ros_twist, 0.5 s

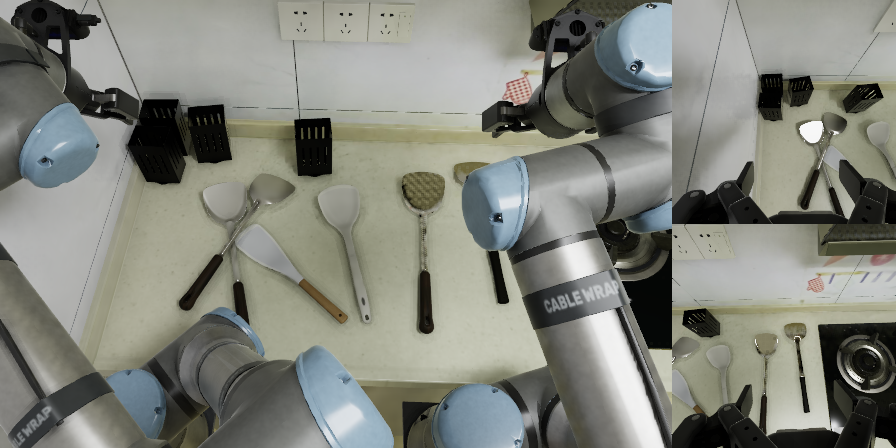R 366 -309 421, 47 1 -88, 1 -100 0, 88. L 376 313 412, 47 0 -88, 1 -100 1, 88. Camera -157 -55 994, 53 2 -85, 4 -100 0

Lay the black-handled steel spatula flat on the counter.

right_twist: {linear: {x: 0.018, y: -0.017, z: -0.094}, angular: {x: 0.00, y: 0.09, z: 0.02}}
right_gripper: {position: 0.048}
left_twist: {linear: {x: 0.000, y: 0.000, z: 0.000}, angular: {x: 0.00, y: 0.00, z: 0.00}}
left_gripper: {position: 0.088}
